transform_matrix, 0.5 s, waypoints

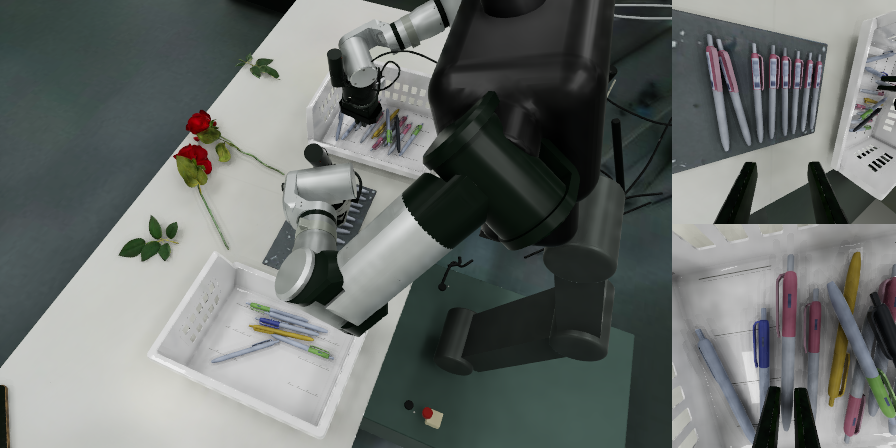R 313 -334 40, -4 -17 -98, -98 19 1, 10. L 250 -2 109, 0 -49 -87, 2 -87 49, 45. Camera 38 609 1007, 19 -52 -84, -94 -35 0
right matrix: -0.185 -0.982 -0.038 0.313 -0.967 0.189 -0.170 -0.334 0.174 0.005 -0.985 0.040; gripper: 0.010
left matrix: 1.000 0.019 0.003 0.250 0.018 -0.872 -0.489 -0.002 -0.007 0.489 -0.872 0.109; gripper: 0.045

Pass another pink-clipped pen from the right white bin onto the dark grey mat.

right matrix: -0.186 -0.982 -0.039 0.312 -0.968 0.190 -0.167 -0.333 0.171 0.006 -0.985 0.039; gripper: 0.000
left matrix: 0.986 -0.020 0.164 0.304 0.120 -0.598 -0.793 0.006 0.114 0.801 -0.587 0.229; gripper: 0.046
